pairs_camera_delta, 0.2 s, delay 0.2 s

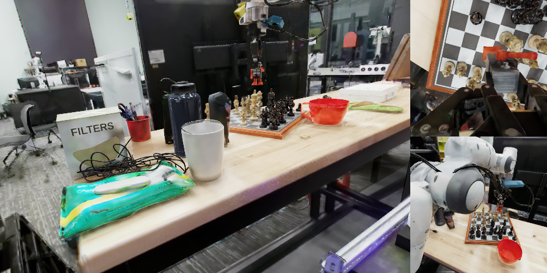R 220 -309 973, 6 95 30, -37 30 -88, 30. Camera 259, -8 -95 -31

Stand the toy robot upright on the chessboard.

position x=+1 y=-10 z=+38 rotation rx=+0.3 ry=+0.1 rz=-1.3 grip=-29
